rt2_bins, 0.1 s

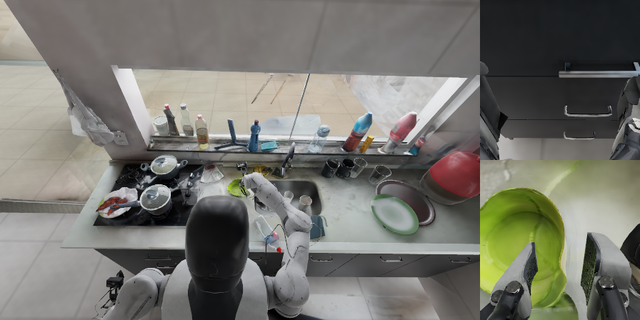R 650 -112 233, 56 17 -81, 28 -96 -1, 39. L 153 505 66, 98 -1 -20, -1 -100 0, 100. Camera -114 -54 1291, 67 -2 -74, 0 -100 3

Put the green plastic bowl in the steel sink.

0 129 128 122 128 127 128 170 128 128 128 128 128 128 42
